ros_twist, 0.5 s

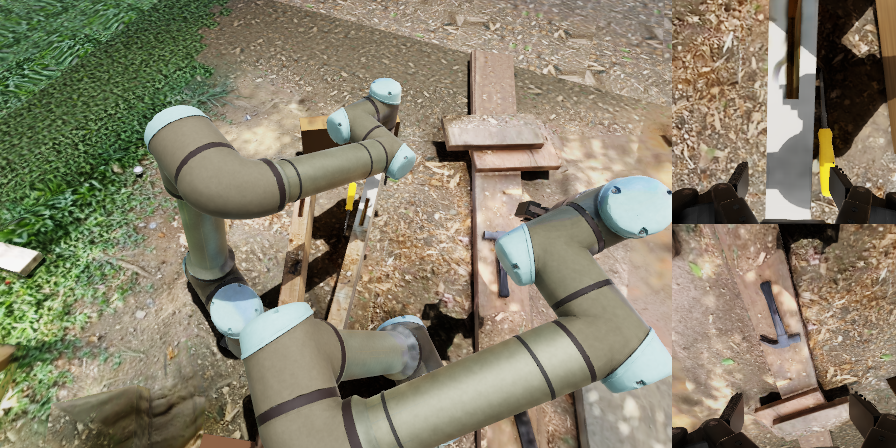R 376 -303 431, 49 1 -87, -2 100 0, 88. L 534 118 169, -7 -1 -100, -20 98 0, 70. Camera -155 -88 1074, 47 23 -85, 43 -90 0

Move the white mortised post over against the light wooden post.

right_twist: {linear: {x: 0.000, y: 0.000, z: 0.000}, angular: {x: 0.00, y: 0.00, z: 0.00}}
right_gripper: {position: 0.088}
left_twist: {linear: {x: -0.001, y: 0.005, z: -0.035}, angular: {x: 0.00, y: 0.00, z: 0.00}}
left_gripper: {position: 0.070}
